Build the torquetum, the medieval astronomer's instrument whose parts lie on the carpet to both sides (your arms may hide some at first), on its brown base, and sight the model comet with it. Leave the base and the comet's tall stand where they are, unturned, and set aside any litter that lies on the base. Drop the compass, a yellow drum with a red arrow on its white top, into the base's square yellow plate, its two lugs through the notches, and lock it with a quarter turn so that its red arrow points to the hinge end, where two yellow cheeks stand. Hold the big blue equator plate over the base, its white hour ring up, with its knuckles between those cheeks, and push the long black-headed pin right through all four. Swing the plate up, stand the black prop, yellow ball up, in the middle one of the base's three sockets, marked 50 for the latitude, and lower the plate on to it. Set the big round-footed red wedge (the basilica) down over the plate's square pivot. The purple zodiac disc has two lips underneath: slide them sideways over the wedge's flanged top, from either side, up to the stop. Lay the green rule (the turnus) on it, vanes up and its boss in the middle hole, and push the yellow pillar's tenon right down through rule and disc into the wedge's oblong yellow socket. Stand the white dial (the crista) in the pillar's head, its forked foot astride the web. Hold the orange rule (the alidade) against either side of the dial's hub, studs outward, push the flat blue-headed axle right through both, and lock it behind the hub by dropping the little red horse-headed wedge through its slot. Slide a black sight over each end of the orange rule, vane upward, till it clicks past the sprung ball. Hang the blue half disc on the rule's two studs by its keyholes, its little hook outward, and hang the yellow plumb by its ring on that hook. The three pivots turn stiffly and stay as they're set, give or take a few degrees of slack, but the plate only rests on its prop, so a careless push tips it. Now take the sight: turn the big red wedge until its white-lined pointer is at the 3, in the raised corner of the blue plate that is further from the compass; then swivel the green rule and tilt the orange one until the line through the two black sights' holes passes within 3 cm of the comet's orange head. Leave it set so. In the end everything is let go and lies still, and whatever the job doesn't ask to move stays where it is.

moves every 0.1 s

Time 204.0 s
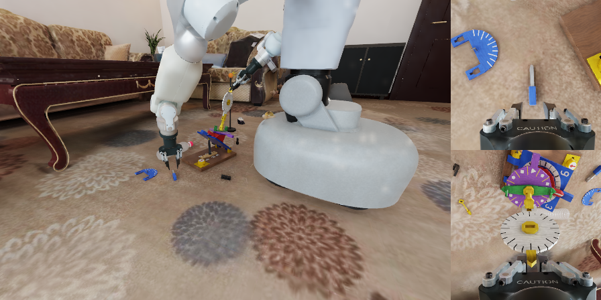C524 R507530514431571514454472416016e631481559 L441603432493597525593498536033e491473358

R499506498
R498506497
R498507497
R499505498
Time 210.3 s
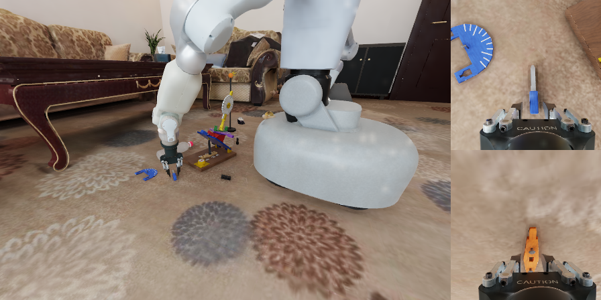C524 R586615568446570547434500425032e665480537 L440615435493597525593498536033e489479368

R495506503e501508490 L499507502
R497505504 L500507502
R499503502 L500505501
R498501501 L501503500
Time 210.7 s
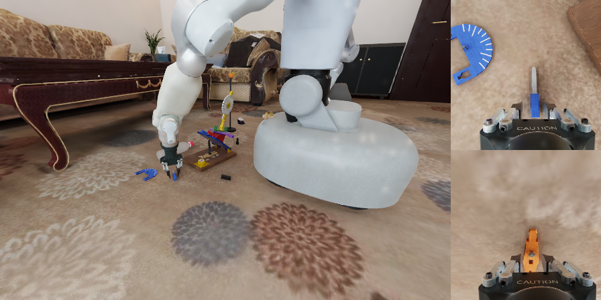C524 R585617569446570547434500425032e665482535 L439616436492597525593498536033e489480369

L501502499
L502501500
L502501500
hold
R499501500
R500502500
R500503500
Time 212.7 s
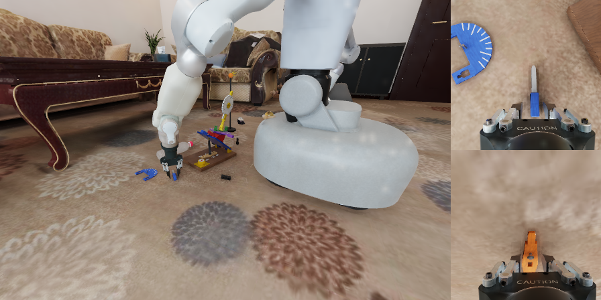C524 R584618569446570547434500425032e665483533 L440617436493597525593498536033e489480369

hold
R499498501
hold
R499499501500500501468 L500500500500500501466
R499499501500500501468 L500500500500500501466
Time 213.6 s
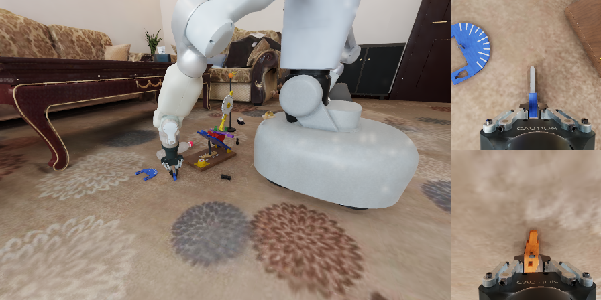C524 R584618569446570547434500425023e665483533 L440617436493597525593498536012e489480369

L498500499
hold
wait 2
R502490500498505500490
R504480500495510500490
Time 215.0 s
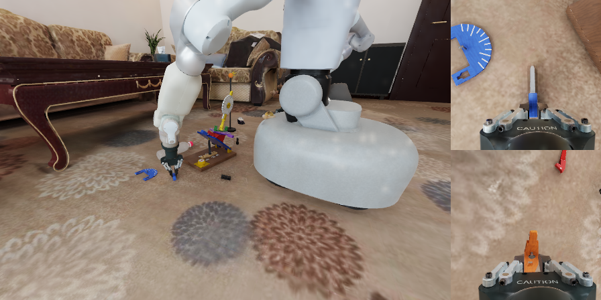C524 R584594553471594520408467521023e677468531 L440617436492597524594499535012e488479370

R469465473477536516490
R466466476478537516490
R467470480478538515490 L510494497502499499490
R467472482478538516490 L519488494503498499490
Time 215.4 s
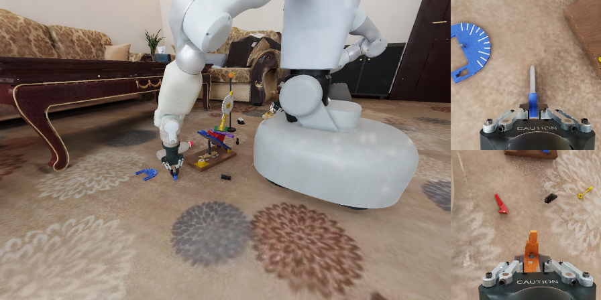C524 R569580541456589508450468581023e681477509 L442615434492596525593498537012e489477367

R472487475474535513490 L533479500512493494490
R477501466470531511490 L544472512521488489490e515483460
R477505465467528509490 L546469514522487487490
R477503464466527509490 L548469518523488486490
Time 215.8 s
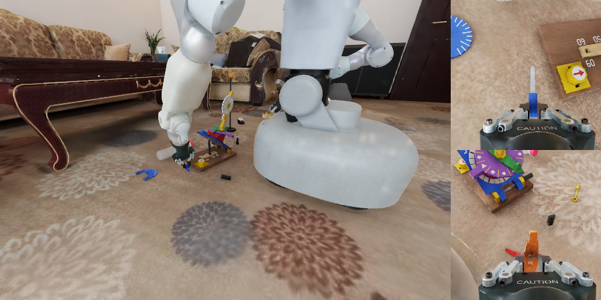C524 R558578527442581492495507600023e675488487 L458604438500586551583472548012e494471352

R473498470466526509490 L547468523523489485490
R472497472464525508490 L546470520520490484490
R467492479464522509490e477519490 L544468524519491484490
R463489479463519510490e479517499 L544468525519492483490
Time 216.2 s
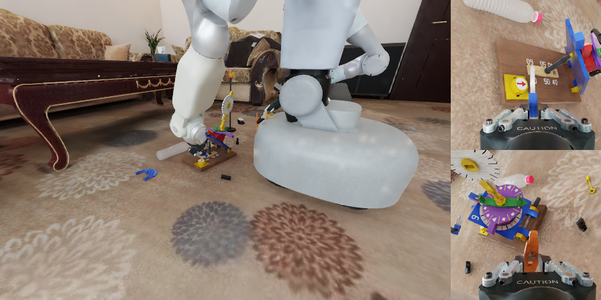C524 R545575515426562475523558578023e665496477 L477590448509566575565439545012e500469344

R464485483464516509490 L543469526518493483490e515506491
R461477485463515511490 L541470526516494484490e515509493
R468478488467510513490e497506533 L541469529515495484490
R473480488469507516490e488511521 L541469531515496484490
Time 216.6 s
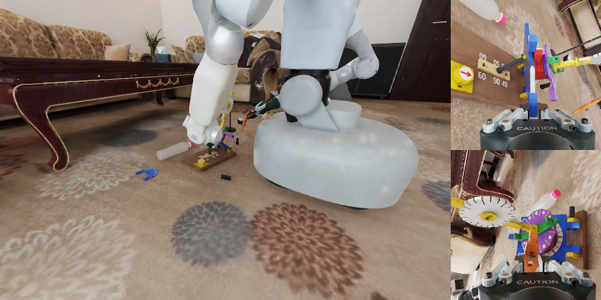C524 R529563510410529467518593533022e661500486 L494577458515543589544417533012e505472342

R476480493471505519490 L540469533514497485490
R477480498473504521490 L540470533513498485490
R479480504475505522490e471517523 L538469535510499489490
R480480506476505522490e468517525 L537471536506499493490
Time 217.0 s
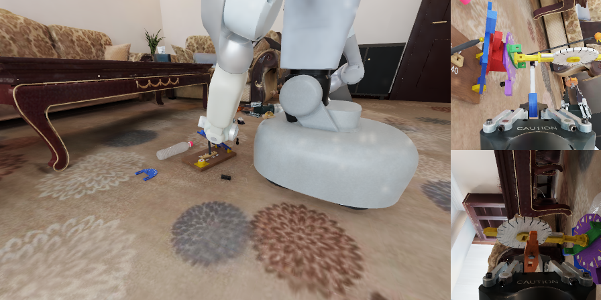C524 R520551511406484471485599494022e651507492 L509566472519526595528406521012e508476343

R479491504485502514490 L535469540503500497490e511510500
R473498503492501508490 L535469542e511512501
R482497502496501504490e485505516 L529469545
R494500500e500498519 L525473546
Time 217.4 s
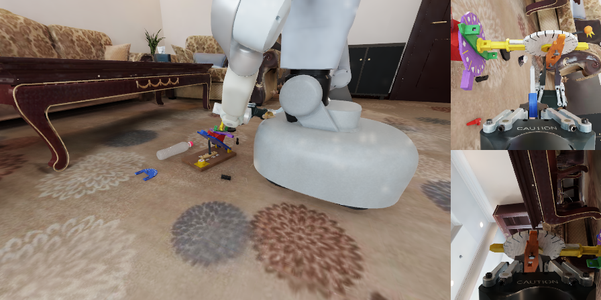C524 R513549513408470476474595483022e642511498 L522556488519526595526406520012e511481344

R502503497 L513481541
R500501497 L503488534
R499500499 L499495518
Re501498510 L499498506
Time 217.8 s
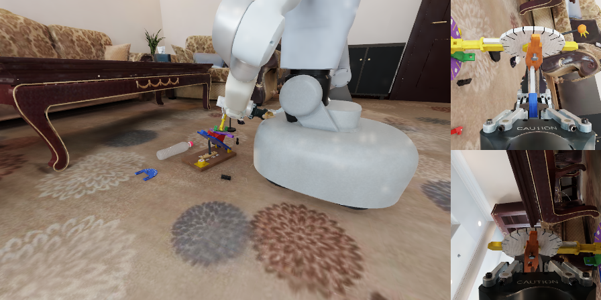C524 R513549512408471475474595483022e643510501 L524551499520524595526405519012e511486349

Re501498510
hold
hold
hold
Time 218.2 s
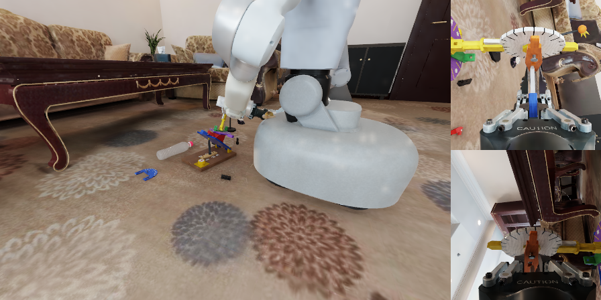C524 R513550512408471475475595483022e643510502 L524551499519524595526405519012e511486349

hold
hold
hold
hold
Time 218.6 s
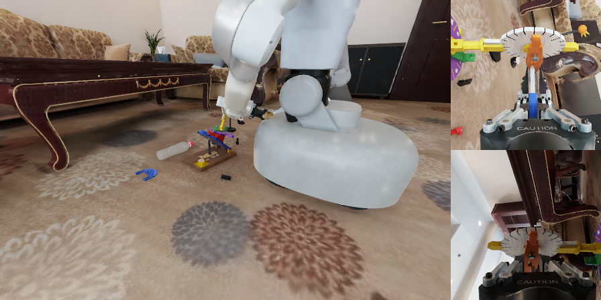C524 R513550512408471475474595483022e643510503 L524552499519524595526405519012e510486350

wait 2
R498501502499501501490 L498501502499500501490
R496502505497501502490 L496501503498501502490
R496502504497501502490e493501513 L497499504499501503490
R495502503498501501490e495499517 L497498504499501502490
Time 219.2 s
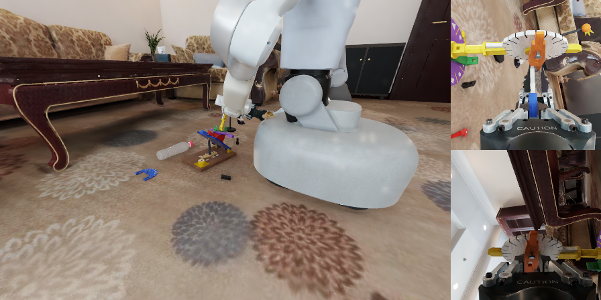C524 R511550514408468478472594481022e640510505 L523553500520527594529407521012e510486350

R496502501499500501490 L497497504
R496500502 L496496504
R496500502 L496497504
R497499500e499497512 L496498503
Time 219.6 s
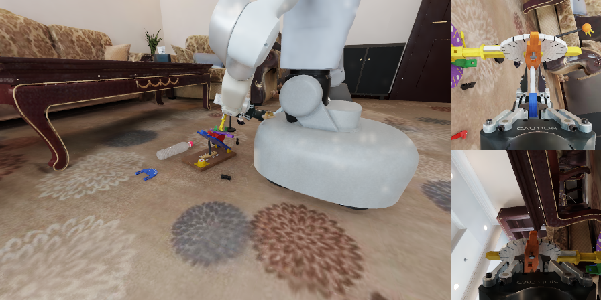C524 R510551515408467478471594481022e639511508 L522552501520528594529407521012e509486351

R498499499e501496514 L495499502
R500501497 L497499501
L498499501
hold
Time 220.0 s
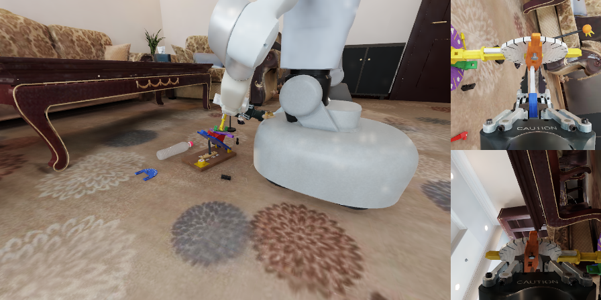C524 R510550515408467478471594480022e639510511 L521552501520528594529407521012e509486351

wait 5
L498499502
L495499504
L495499504
L496500502
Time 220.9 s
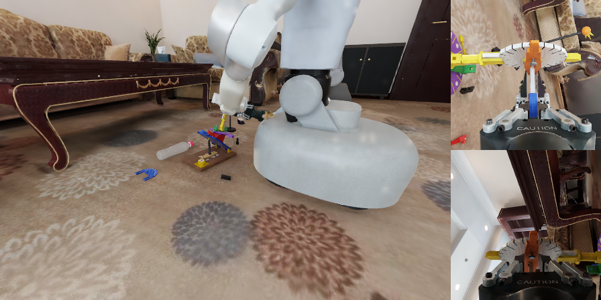C524 R510550515408467478471594480022e639510511 L519551503520527594529407521012e508487352

L497500501
L496500502
L496499502
L495499503
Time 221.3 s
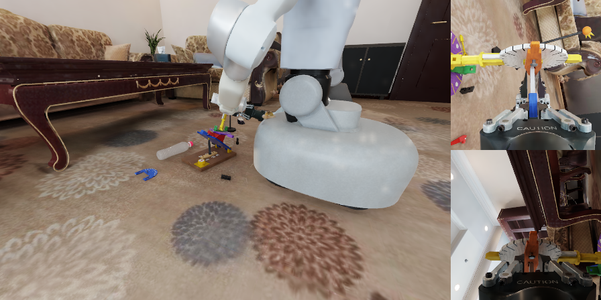C524 R509550515408467479471594480022e639510511 L519551503521527594529407521012e508487353

L494499503
L500500500
R501500498 L500500500500500500490
R501500498
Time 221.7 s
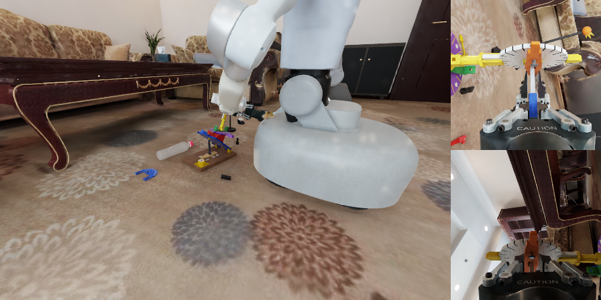C524 R510550515408467479471594481022e639510511 L519551503521528594529407521012e508487353

hold
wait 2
L501500498
L503500496500499501490
L504500494
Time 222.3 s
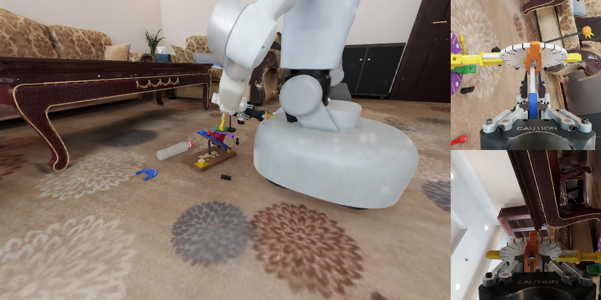C524 R510550515408467478471594480022e639510511 L519551503520528594529407521012e508487352

L504499496
R499500503 L503499498
R499500503 L502500498
R499500503 L502501498
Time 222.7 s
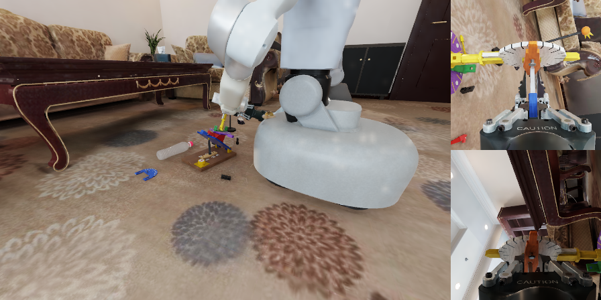C524 R510550514408467478471594480022e639510511 L520551502520527594529407521012e508486351

R499500503 L502501499
R499500502
hold
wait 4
L498500502500499501490
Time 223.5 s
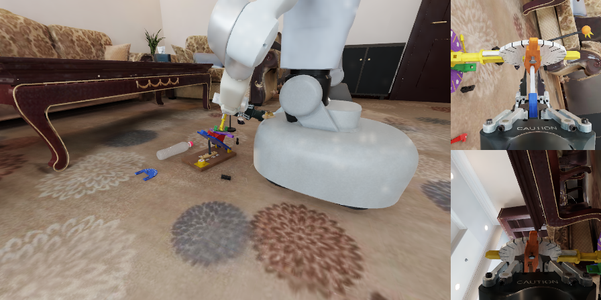C524 R510550515408467478471594480022e639510511 L520551502519528594530407521012e508486351

L496500504
L497499504
L496499503
L494499503
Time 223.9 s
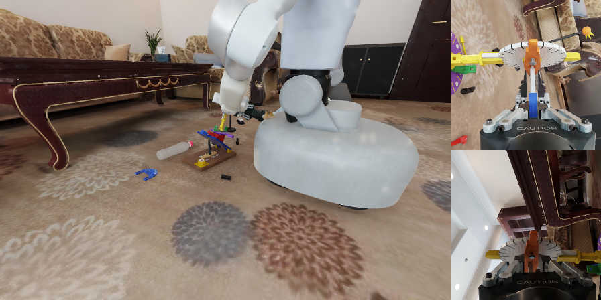C524 R510550515408467478471594480022e639510511 L520551502519528594530407521012e508487352

L494499503
L494499503
L494499503
L493498504
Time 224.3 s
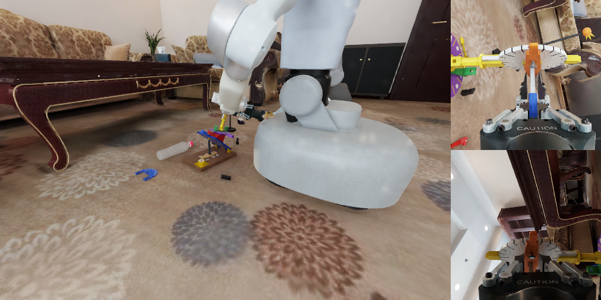C524 R510550515408467478471594480022e639510511 L519551503519528594530407522012e508487352

L493498504
L493498504
L492498504
L500500500
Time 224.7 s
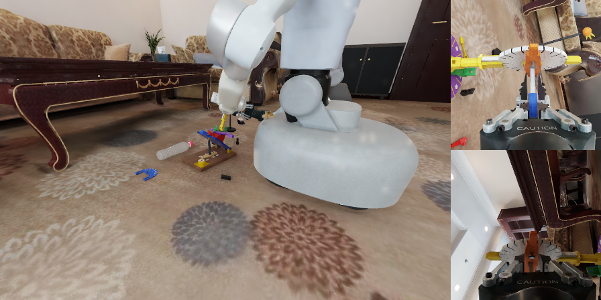C524 R509550515408467479471594481022e639510511 L518551504519528594530407522012e508487353

R501500498 L500500500500500500490
R501499498
hold
hold
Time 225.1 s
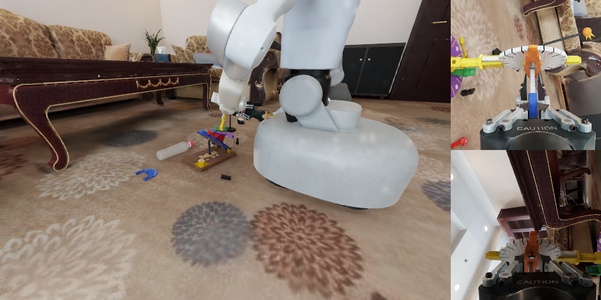C524 R510551515408467479471594481022e639510511 L518551503519528594530407522012e508487353

hold
L502500499
L504500498
L507501497
L508502497
L506501498
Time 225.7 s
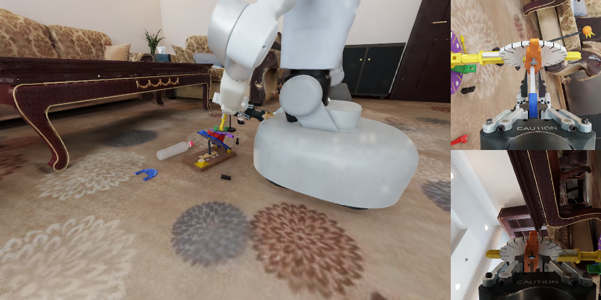C524 R510550514408467478471594480022e639510511 L520552502519528594530407522012e508487352

L502500499
R500501502
R500501502
R500501502
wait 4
L497499502499499500490
L495498504
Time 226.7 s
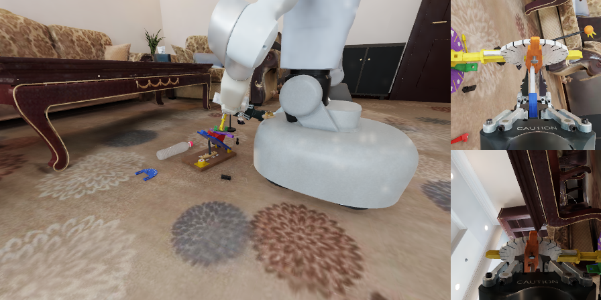C524 R510550514408467478471594480022e639510511 L520552502519529594529407523012e508487352

L496497504
L497498504
L497498504
L495498503
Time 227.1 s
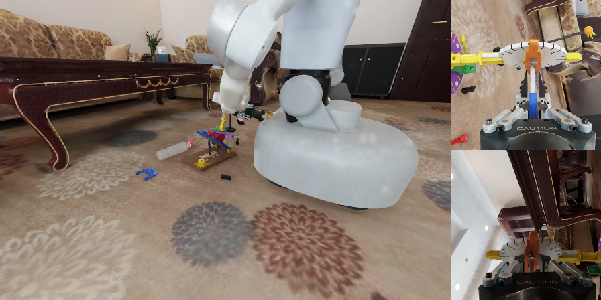C524 R510550515408467478471594480022e639510511 L520551503520529594529407523012e508487352

L494499503
L493499504
L492498505
L500500500500500500490
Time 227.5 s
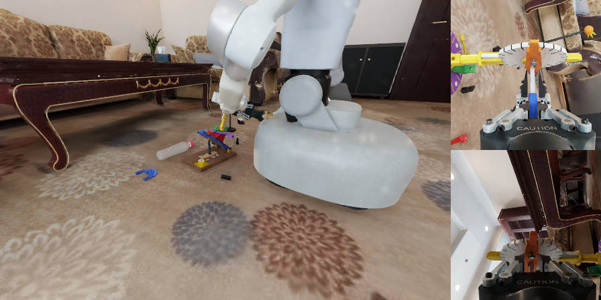C524 R509550515408467479471594481022e639510511 L519551504520529594529407523012e508487353

R500501498 L500500500
R500501498
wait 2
L500499498
L501499495501498501490
L501498494
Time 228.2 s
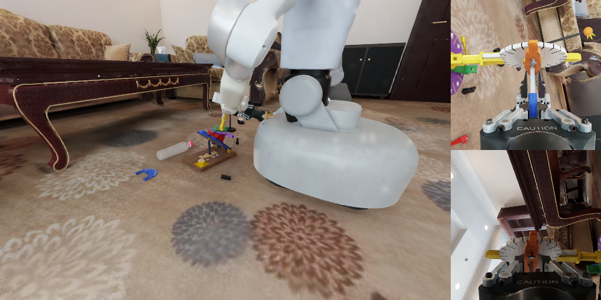C524 R510550514408467478471594480022e639510511 L520551502519529594529407523012e508486352

L502499495
L501499498
hold
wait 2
L499501502500499501490
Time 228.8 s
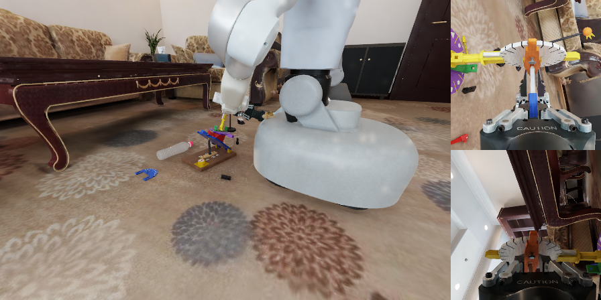C524 R510550514408467478471594480022e639510511 L520551501518529594530407523012e509486351

L497501504
L498501504
L497500503
L496500502
